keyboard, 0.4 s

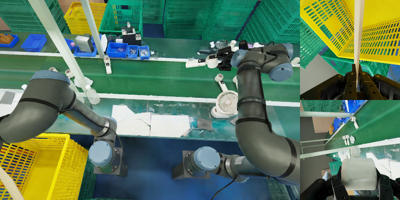R 345 567 593, -87 43 23, 40 90 -16, 55. L -726 779 117, 33 64 -69, 51 49 70, 4. Camera 1023, 2 85 52, 100 -3 0

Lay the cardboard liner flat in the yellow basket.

R> x40 L> a1 f21 s4 k2 q4 j3 x4
